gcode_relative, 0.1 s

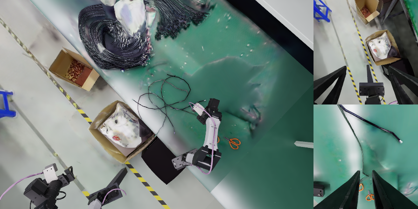R 225 -527 94, 3 -5 -100, 37 -93 6, 25. L 267 354 300, 45 -1 -89, 0 -100 1, 90. Camera 283 -208 1235, 12 -5 -99, -40 -92 0

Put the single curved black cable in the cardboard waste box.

T1 G91 G1 X-1.1 Y1.5 Z-8.9 A0.7 B0.6 C0.0 S26.0
